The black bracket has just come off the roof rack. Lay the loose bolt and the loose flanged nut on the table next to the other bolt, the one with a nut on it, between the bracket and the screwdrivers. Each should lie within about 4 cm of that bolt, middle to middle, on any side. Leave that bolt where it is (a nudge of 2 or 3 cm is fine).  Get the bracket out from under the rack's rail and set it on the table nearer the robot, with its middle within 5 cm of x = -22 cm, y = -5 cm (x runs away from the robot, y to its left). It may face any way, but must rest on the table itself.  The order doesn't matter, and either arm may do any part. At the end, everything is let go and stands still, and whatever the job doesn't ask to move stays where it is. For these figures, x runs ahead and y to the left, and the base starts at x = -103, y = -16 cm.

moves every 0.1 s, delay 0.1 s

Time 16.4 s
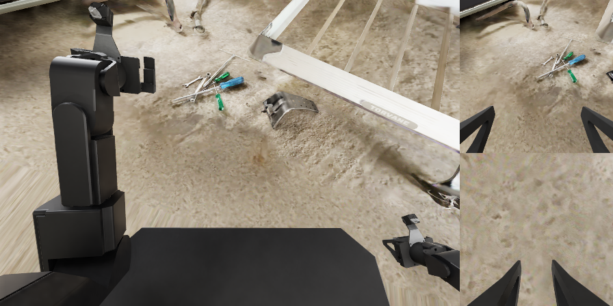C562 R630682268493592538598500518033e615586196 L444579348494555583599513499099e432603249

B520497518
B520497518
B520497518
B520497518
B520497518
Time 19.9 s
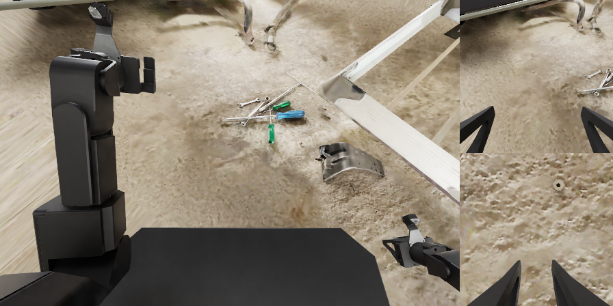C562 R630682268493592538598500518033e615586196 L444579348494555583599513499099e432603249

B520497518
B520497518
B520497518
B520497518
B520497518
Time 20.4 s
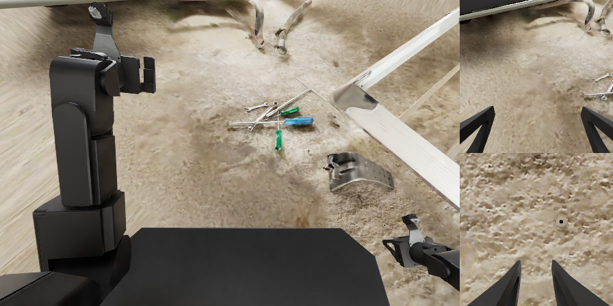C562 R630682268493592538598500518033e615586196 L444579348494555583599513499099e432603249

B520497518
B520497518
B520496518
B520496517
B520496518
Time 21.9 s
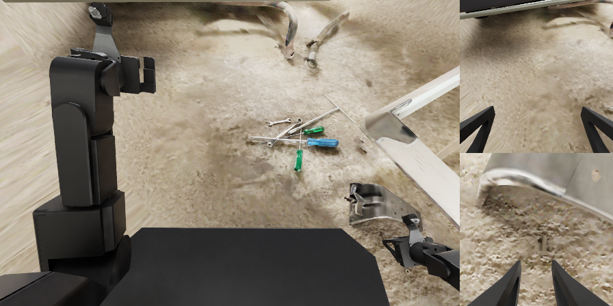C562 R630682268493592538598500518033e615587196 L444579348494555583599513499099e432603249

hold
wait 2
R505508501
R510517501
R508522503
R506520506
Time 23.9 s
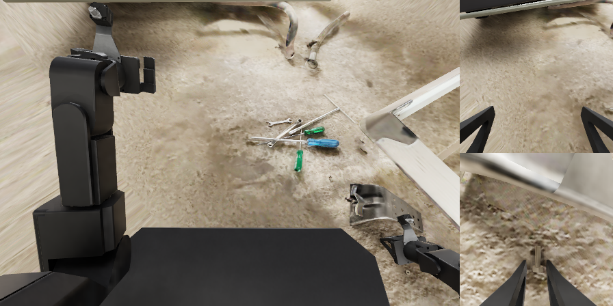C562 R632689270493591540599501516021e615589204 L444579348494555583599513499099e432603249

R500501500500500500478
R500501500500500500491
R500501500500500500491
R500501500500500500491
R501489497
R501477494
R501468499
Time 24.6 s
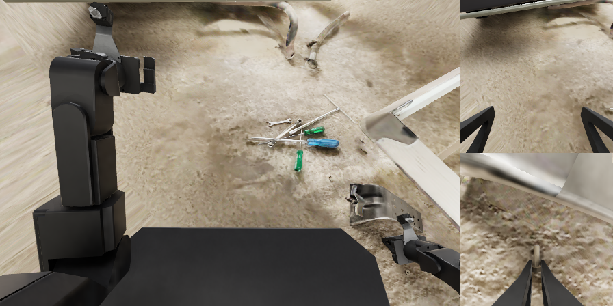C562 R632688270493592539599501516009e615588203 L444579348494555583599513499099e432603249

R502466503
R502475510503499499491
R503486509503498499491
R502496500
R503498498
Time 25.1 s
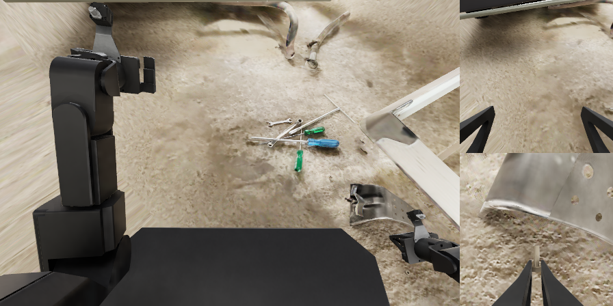C562 R632678271492591540599501517009e616586196 L444579348494555583599513499099e432603249

R503498498
R503498498
R502499498
hold
hold
hold
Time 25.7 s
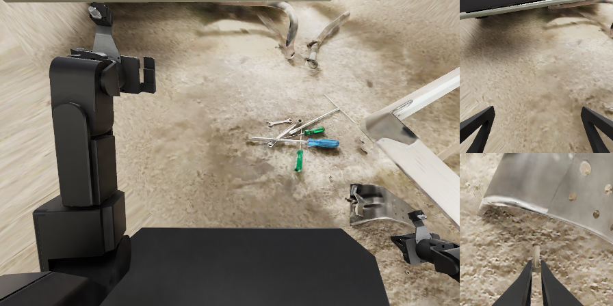C562 R632678270493592540598500517009e616585195 L444579348494555583599513499099e432603249

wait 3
R492481512502498496491
R484462523503495493491
R470456541507491495491
R463463549507491497491
R464479544504493499491
R465488544504494501491
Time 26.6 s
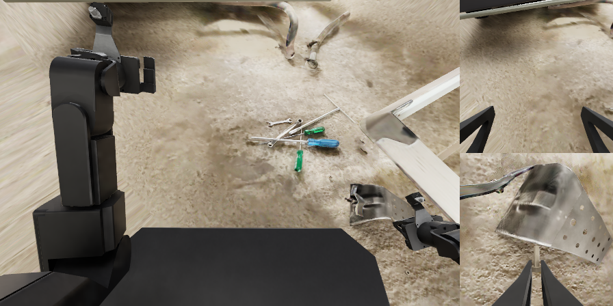C562 R626663281498592540596490526009e615585193 L444579348494555583599513499099e432603249

R469493541503495502491
R479497527502496502491
R479500527502496501491
R476503530500496501491
R470504538501495502491
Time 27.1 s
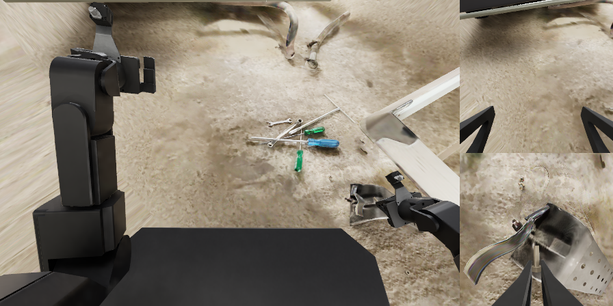C562 R614659296494591541593491534009e613590203 L444579348494555583599513499099e432603249

R478504529502497502491
R482512523499498501491
R480519524497497501491
R473520533497496503491
R480512525499497502491
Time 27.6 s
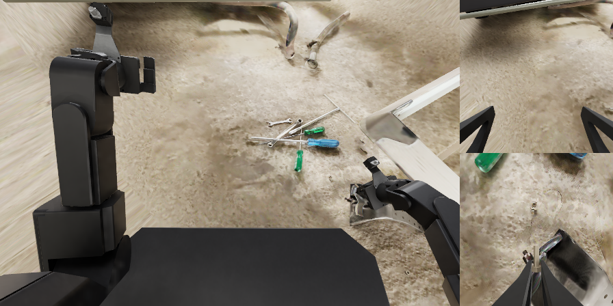C562 R606663307491591540592492539009e611594214 L444579348494555583599513499099e432603249

R487521516498498502491
R489533511495498502491
R486539512493498503491
R487526514496499503491
R492523508497500502491
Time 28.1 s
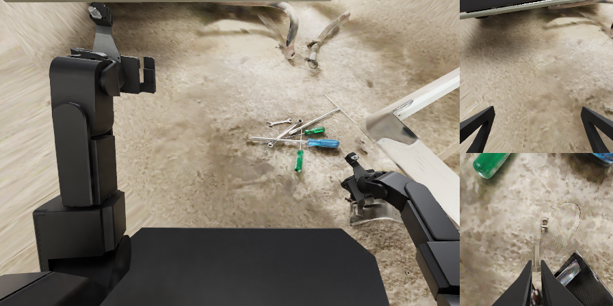C562 R601674314486593535590497544009e608596227 L444579348494555583599513499099e432603249

R494524504
R493523503
R491518505
R493514506499499500491
R494511506
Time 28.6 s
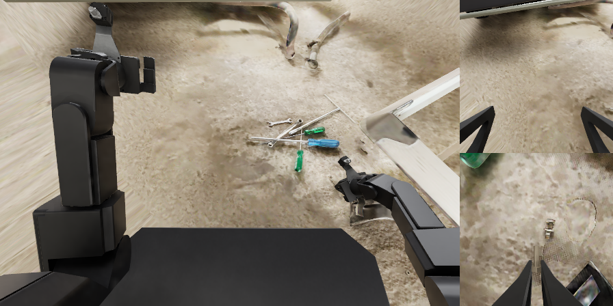C562 R600683315485593533590499544009e607597234 L444579348494555583599513499099e432603249

R493510507
R492510506499499501491
R492509506
R493508507
R492506506
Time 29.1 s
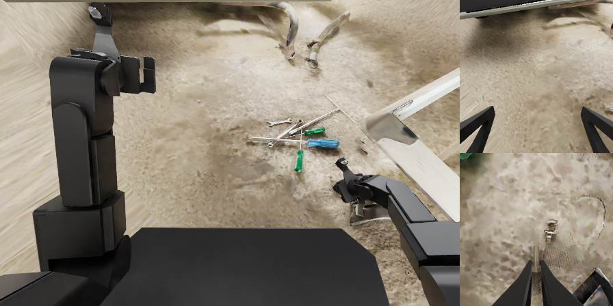C562 R601687315485594532590499544009e606596238 L444579348494555583599513499099e432603249

R492504506
R492502506
R493501507
R493500507
R493501507
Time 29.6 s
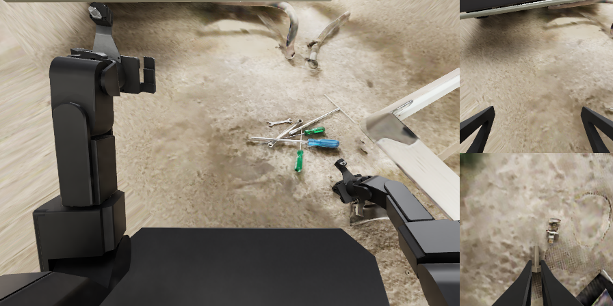C562 R600688315485594531590500544009e606596239 L444579348494555583599513499099e432603249

R494500506
R497501503
hold
hold
hold
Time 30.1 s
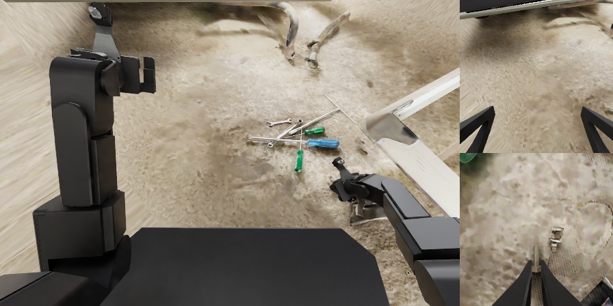C562 R599688316485594531589500545009e605596240 L444579348494555583599513499099e432603249

hold
hold
hold
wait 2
R500500500500500500514
R500500500500500500512
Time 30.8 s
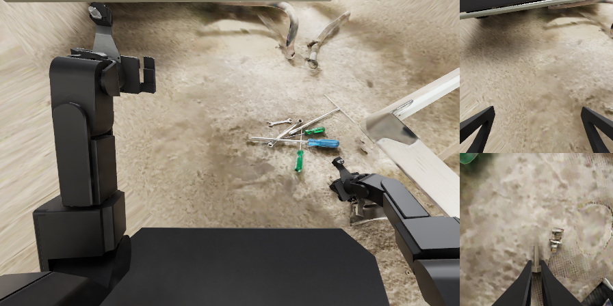C562 R598688316484594531589500545010e605596240 L444579348494555583599513499099e432603249

R500500500500500500510
hold
hold
hold
R505480497501503500500
R509459494501505499500
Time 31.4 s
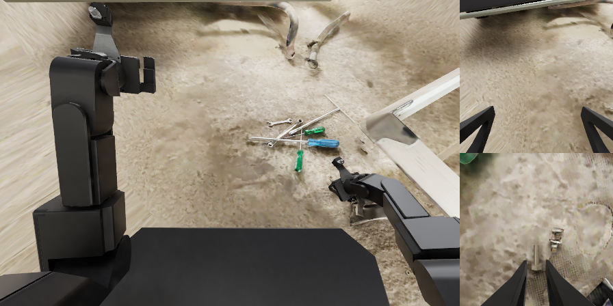C562 R598687316485594531590500544020e605597238 L444579348494555583599513499099e432603249

R518449489505508498500
R529450484505512496500
R535457475505512496500
R533463470505510497500
R532477463501511497500
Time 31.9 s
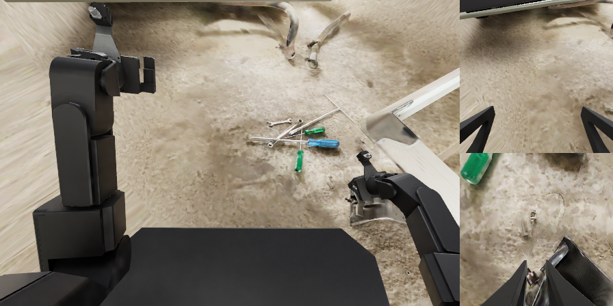C562 R607666309493593537596497527020e607597219 L444579348494555583599513499099e432603249

R528486465499511497500
R522490469498510498500
R521493469498509499507
R522496466498509500507
R522498463497510500500
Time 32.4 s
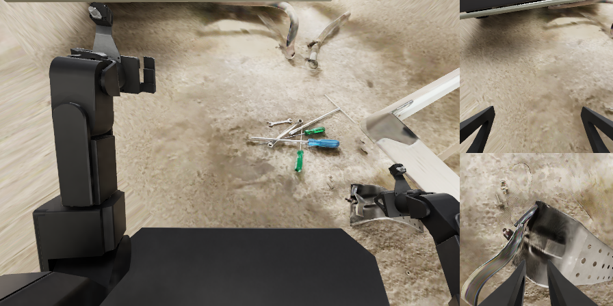C562 R620660294502593535600495508025e607594203 L444579348494555583599513499099e432603249

R522499463497509499500
R520501465498508499500
R519502464498509500500
R518506462497510500507
R518508462497510500507
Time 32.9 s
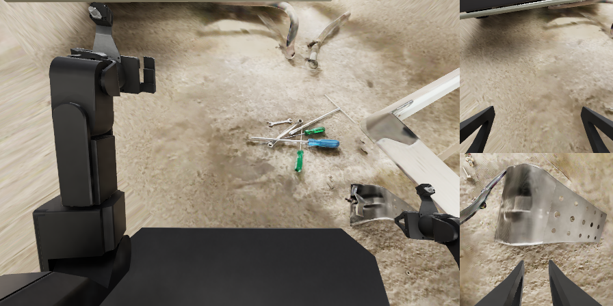C562 R630660278508595531600494492028e606591192 L444579348494555583599513499099e432603249

R516510463497510500500
R517515462497510500500
R515521461496509502500
R514523459495510502500
R513526461495509503500
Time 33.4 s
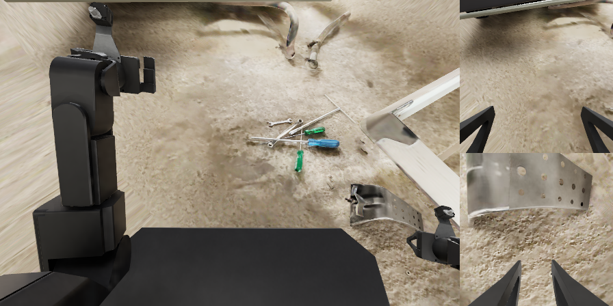C562 R637665265512595527597494477033e604590185 L444579348494555583599513499099e432603249

R509530464495508504500
R509530466494508504500
R506520476496505503500
R504517482498504503500
R504516487499504502500
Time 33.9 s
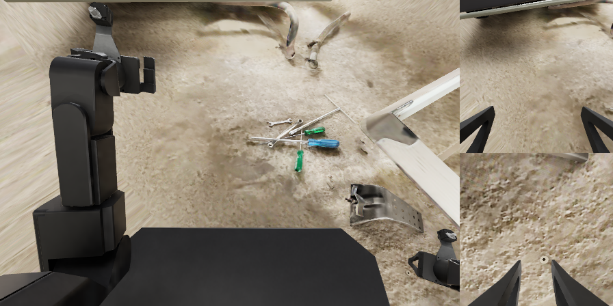C562 R641677252509597520594498467033e603590184 L444579348494555583599513499099e432603249

R504517487497504502500
R503514492498503502500
R503510495
R504508495499502500500
R503508495
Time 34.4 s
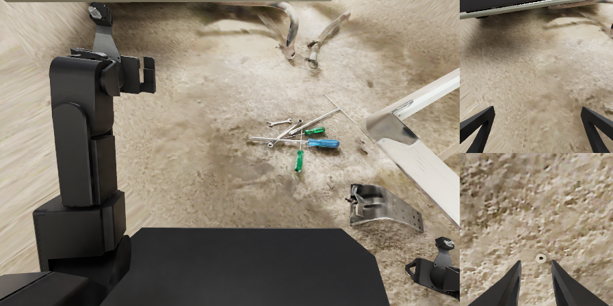C562 R641683247508598518593500463033e603590186 L444579348494555583599513499099e432603249

R502507497500501501500
R502508496499501501500
R503508495
R502505498
R502502500
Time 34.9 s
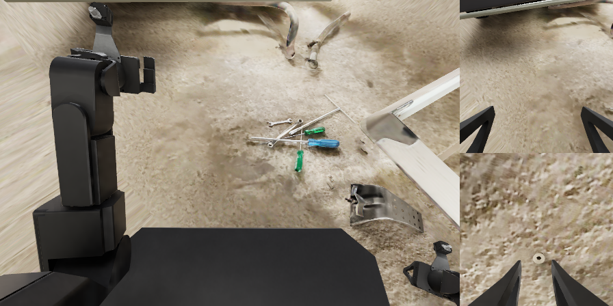C562 R641686245507598517592501461033e603591187 L444579348494555583599513499099e432603249

hold
hold
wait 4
R502500500
hold
hold
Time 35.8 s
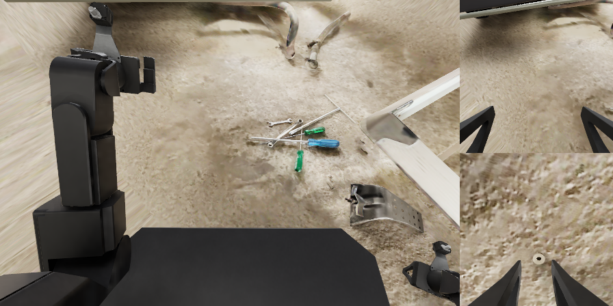C562 R641686245507598517592501461033e603591187 L444579348494555583599513499099e432603249

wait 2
R501507500
R502514500499501501500
R501512499499501501489
R501505498499501501489
R500501496499500500494
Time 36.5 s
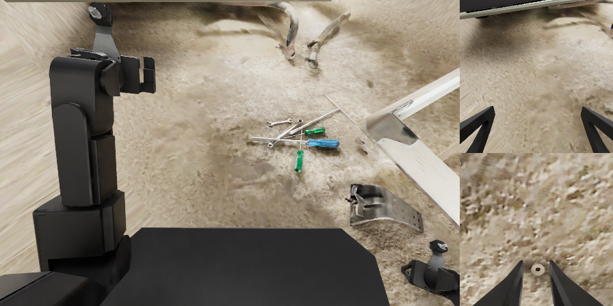C562 R642690246507598517592501460025e604592190 L444579348494555583599513499099e432603249

R501501497
R500501497
R500501497
R500501497500500500478
R500501498500500500478
R500501499500500500489
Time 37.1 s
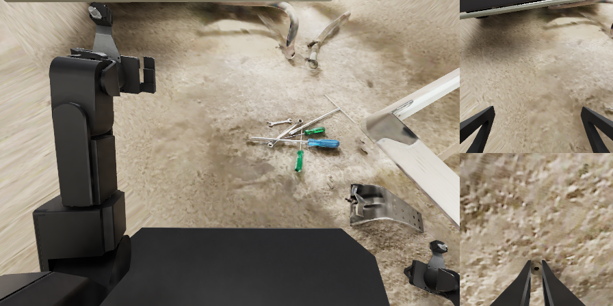C562 R642690246506598517592501460011e604591189 L444579348494555583599513499099e432603249

R500501499500500500489
R500501499500500500489
R500477499
R500453499
R502461503503499499490
R500484507504499499490
R496500504
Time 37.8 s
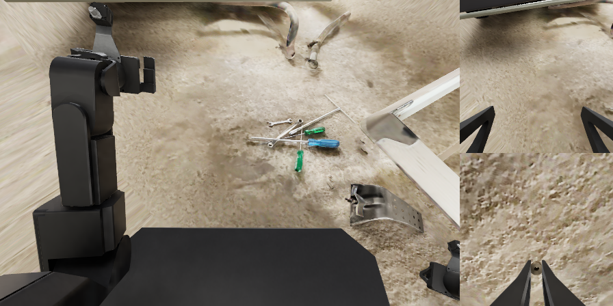C562 R644678245507598516592499461011e604588182 L444579348494555583599513499099e432603249

R496501502
R496501502
R496501502
R496501502
R497501502
R499500501
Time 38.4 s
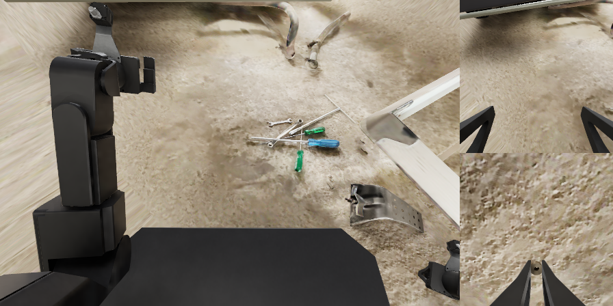C562 R643678245507598516592500461011e604588182 L444579348494555583599513499099e432603249

R499500501
hold
hold
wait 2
R495483513501503497490
R489466527503506494490
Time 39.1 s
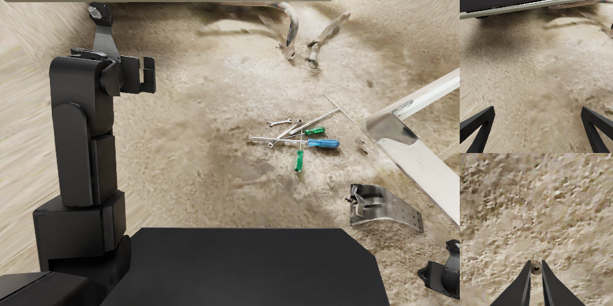C562 R643677245507599515591500459011e602589182 L444579348494555583599513499099e432603249

R483457544508505492490
R483460548508505492490
R485470547507505495490
R486477546506504497490
R487483540504503498490
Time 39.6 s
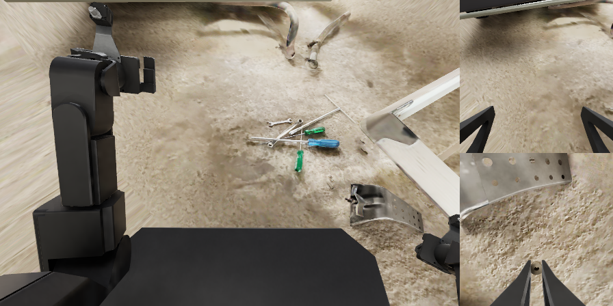C562 R635661262518596520585495448011e593595184 L444579348494555583599513499099e432603249

R490491525503501500490
R489495525503501500490
R489496527502504499490
R483495540504503500490
R487495530503501501490
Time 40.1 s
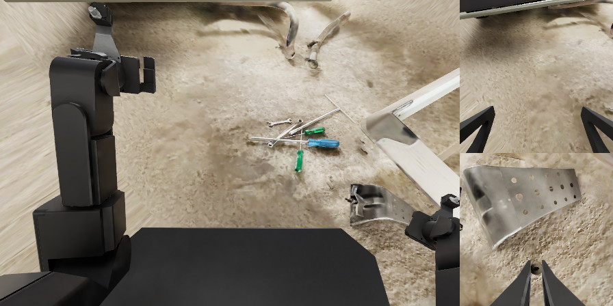C562 R630657275521595523582496442011e589601193 L444579348494555583599513499099e432603249

R491497525502502500490
R490500528501503499490
R482502538502503501490
R487502528
R490504522501502501490
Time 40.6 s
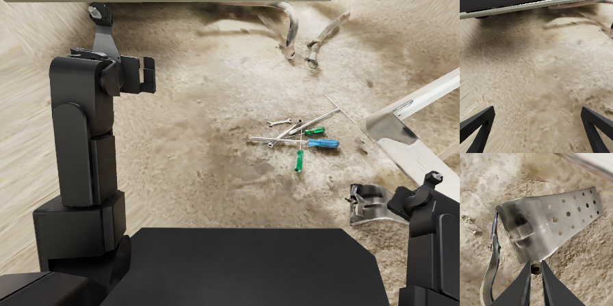C562 R624655291521594526579499439011e585606206 L444579348494555583599513499099e432603249

R490507523500504500490
R483508535501504501490
R486504528
R490507524501502501490
R491512523501504500490
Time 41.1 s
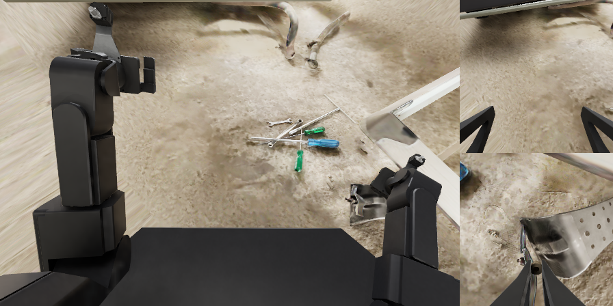C562 R618656303522594527575501434011e580608218 L444579348494555583599513499099e432603249

R484515532501505502490
R487509525
R490515520498501501490
R493523518496502500490
R487530524495502503490
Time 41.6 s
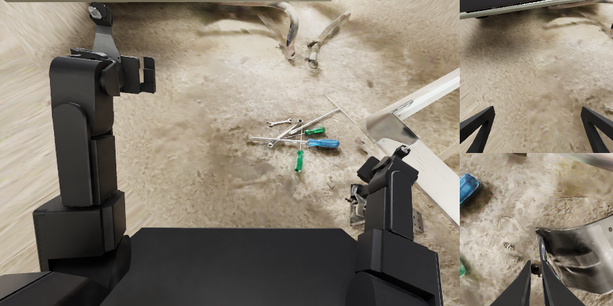C562 R614661314523593527571503429011e576609229 L444579348494555583599513499099e432603249

R488518519497500502490
R493523511497501501490
R497533507496503501490
R492540506494503503490
R494526507497502503490
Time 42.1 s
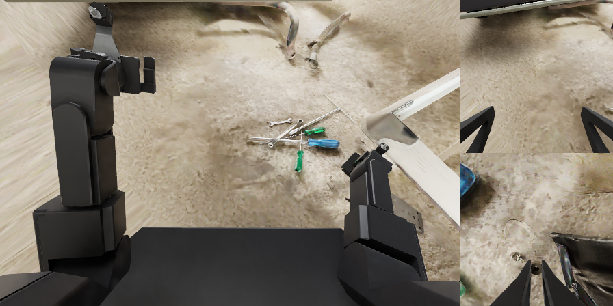C562 R610673323523595523568501427011e575608241 L444579348494555583599513499099e432603249

R497523502497501502490
R500523498
R500522498
R501517500
R503513499
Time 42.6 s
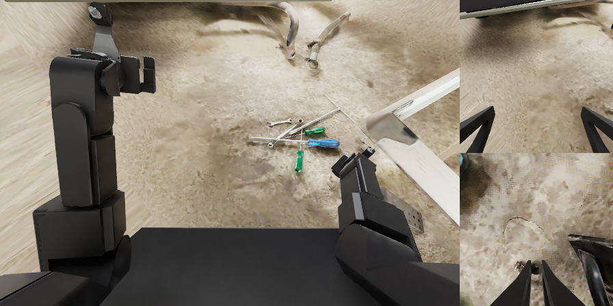C562 R607683325521596520568501426011e575606248 L444579348494555583599513499099e432603249

R506510499
R508508499499502500490
R507508500
R506507501
R506508500
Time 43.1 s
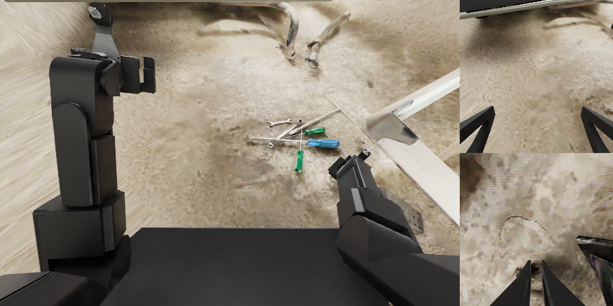C562 R606687325520596520567501426011e576605251 L444579348494555583599513499099e432603249

R507505499
R507502498
R508500499
R507500500
R507500499
R508500499
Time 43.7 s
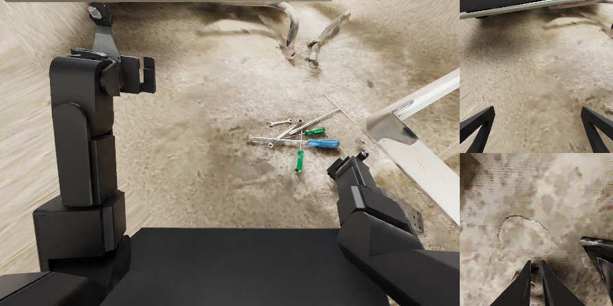C562 R606689325520596519567501426011e577604253 L444579348494555583599513499099e432603249

R506499500
R503500501
hold
hold
hold
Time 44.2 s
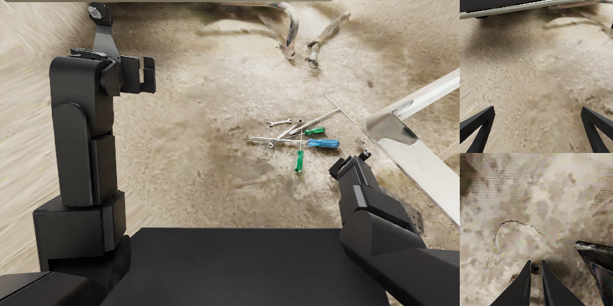C562 R608689325521596519567501425011e578604253 L444579348494555583599513499099e432603249

hold
R500501499500500500514
R500501499500500500512
R500501499500500500510
hold
hold
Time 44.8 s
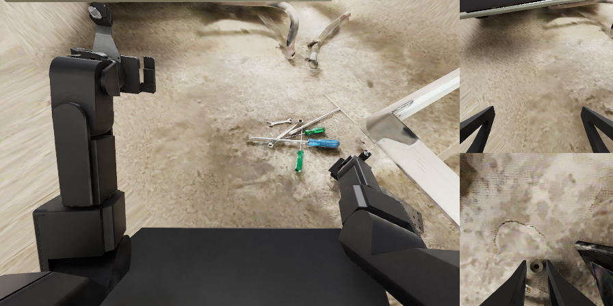C562 R608689325521596519567501425022e577604252 L444579348494555583599513499099e432603249

hold
R501478497501499500500
R501455495503498500500
R507440494511495496500
R501440492513493497500
R503440486514494497500
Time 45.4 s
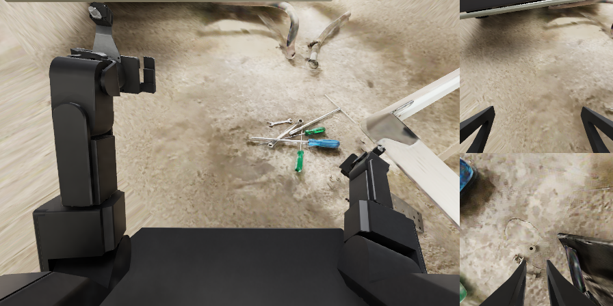C562 R610672322518595525569506428022e576608240 L444579348494555583599513499099e432603249

R504440485515494497500
R506450473515492498500
R508460462515490500500
R513478453510492499506
R517489455508493498506
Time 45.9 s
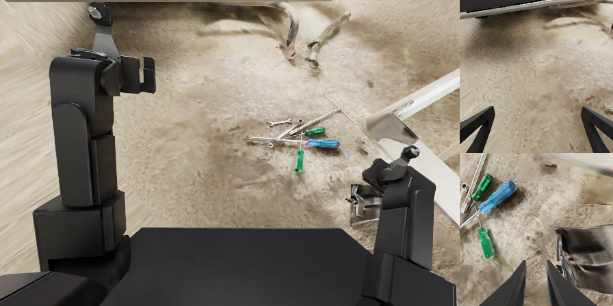C562 R610650311510586550579524443023e576609215 L444579348494555583599513499099e432603249

R513492462508492499500
R510497474503496499500
R510505473503496499500
R506509474508492501500
R511518458505492500500
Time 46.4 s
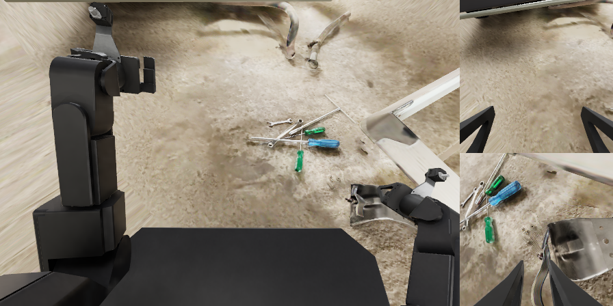C562 R613646298502576565585533459027e580605196 L444579348494555583599513499099e432603249

R513533454499495502500
R508537464498496505500
R507535473499496505500
R506526479499498503500
R505527480497499503500
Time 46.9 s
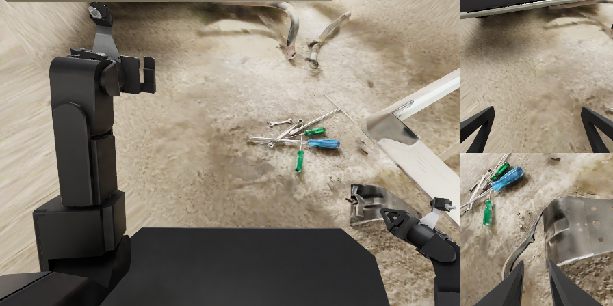C562 R617656285492571570587539471027e587599186 L444579348494555583599513499099e432603249

R500525485498498503500
R502524488497498502500
R500520491498498502500
R499517493498499502500
R500514494
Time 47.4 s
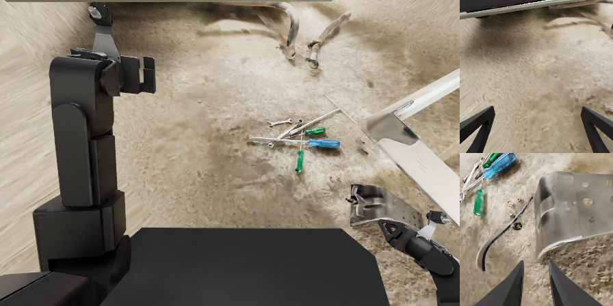C562 R619665279488571569586542472027e590597186 L444579348494555583599513499099e432603249

R499511498499498501500
R499510499
R500510499500499501500
R499510500
R499508500
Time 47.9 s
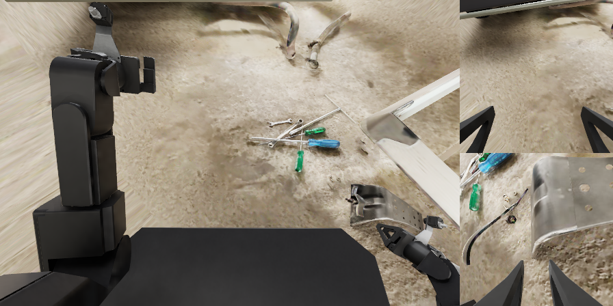C562 R619669277486571569586543473027e592597187 L444579348494555583599513499099e432603249

R498505501
R498502503
R498502503
R498502503
R498502503
R499502502
